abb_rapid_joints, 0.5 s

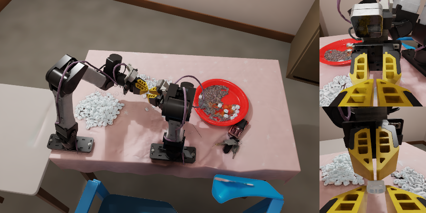R joints -9 86 10 48 -79 -27, 235 -101 115, 32 94 -9, 95 -32 -2, 20. L joints -28 107 44 38 78 24, 240 -84 139, -30 -95 -9, -95 30 1, 3. Camera -462 -222 1162, 52 6 -85, 10 -99 0
T_ROB_R: MoveAbsJ [-8.6,86.1,10.0,47.7,-78.7,-26.6], vmax, fine, tool0;
T_ROB_R: g_MoveTo 20.4;
T_ROB_L: MoveAbsJ [-28.4,106.9,44.0,38.1,78.0,24.0], vmax, fine, tool0;
T_ROB_L: g_MoveTo 2.5;

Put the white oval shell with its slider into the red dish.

T_ROB_R: MoveAbsJ [-8.6,86.1,10.0,47.3,-78.5,-26.6], vmax, fine, tool0;
T_ROB_R: g_MoveTo 13.1;
T_ROB_L: MoveAbsJ [-28.4,110.5,43.3,41.0,78.1,24.6], vmax, fine, tool0;
T_ROB_L: g_MoveTo 2.7;
